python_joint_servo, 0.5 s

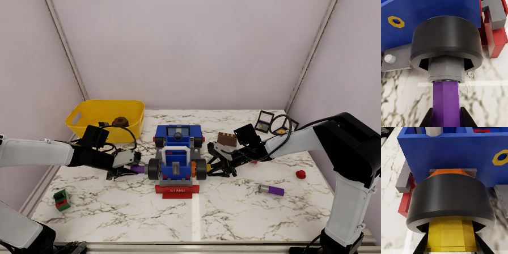R joints 31 109 55 2 -52 -38, 282 -80 58, -7 87 -49, 99 2 -10, 39. L joints -19 86 38 -9 38 65, 278 206 59, 23 -70 -67, -96 -4 -29, 28. Camera -161 -1 647, 76 0 -65, 0 -100 1
right.servo_j([0.547, 1.895, 0.957, 0.027, -0.901, -0.669])
right.gripper.move(0.039)
left.servo_j([-0.326, 1.507, 0.666, -0.157, 0.657, 1.143])
left.gripper.move(0.028)

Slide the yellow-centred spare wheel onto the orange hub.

right.servo_j([0.572, 1.907, 0.970, 0.055, -0.879, -0.639])
right.gripper.move(0.000)
left.gripper.move(0.000)
